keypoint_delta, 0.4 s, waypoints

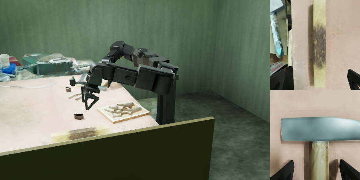R -221 696 2001, -10 94 -32, -95 1 32, 64. L -229 531 1267, -32 94 -10, -31 0 95, 89. Base. Camera 714, 0 34 94, 100 0 0

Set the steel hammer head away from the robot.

R499500500460501514537500488 L500500500499500504501500496 B500500500
